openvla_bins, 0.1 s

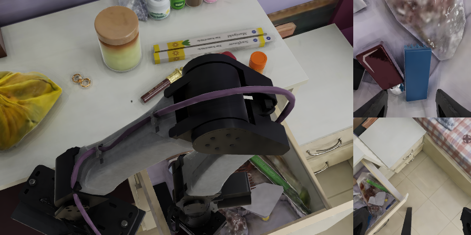R 412 -34 477, 18 3 98, 91 37 -18, 90. L 47 239 864, 10 58 81, 72 51 -46, 47. Camera 716, 1 -47 -88

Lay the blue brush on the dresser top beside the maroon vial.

128 128 128 128 128 128 255 128 129 129 128 127 127 136
